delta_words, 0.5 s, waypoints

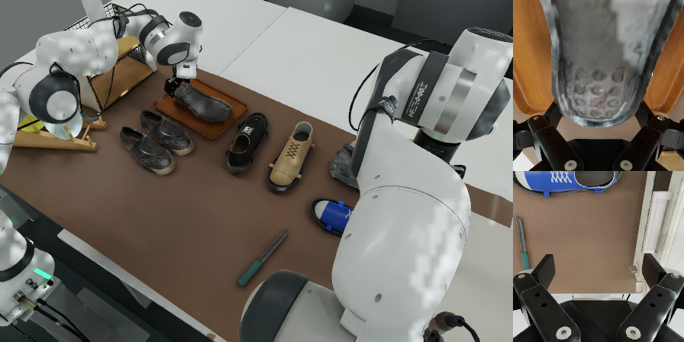R 326 647 431, -7 99 -14, 85 -1 -52, 87. L -289 927 1079, -28 94 18, -57 -2 -82, 85. Camera 965, 0 80 60, 100 -1 0

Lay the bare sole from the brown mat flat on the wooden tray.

L right 1 down 18 away 9 tipaway 2 cw 2 tipleft 1 close 40
